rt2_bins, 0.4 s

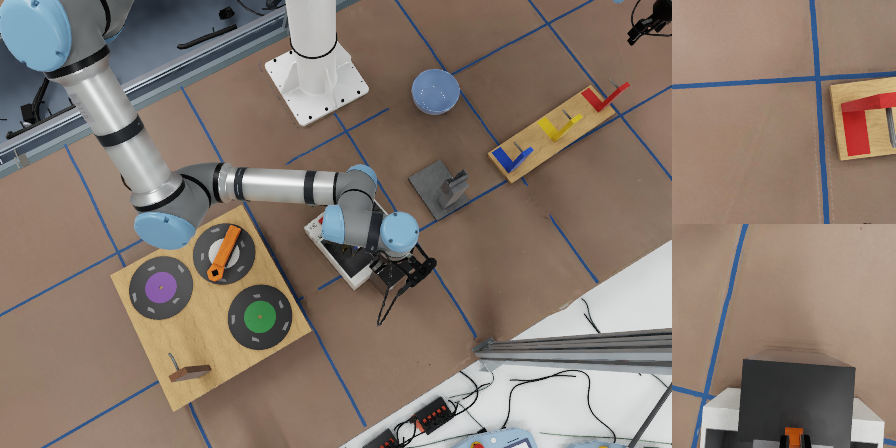R 649 -143 194, 0 -1 -100, 22 -97 1, 11. L 465 844 201, 2 4 -100, -7 -100 -4, 87. Camera 787 -377 1445, -22 13 -97, 50 86 0

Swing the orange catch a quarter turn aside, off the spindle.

0 128 128 128 129 129 243 223 128 128 128 128 128 128 0
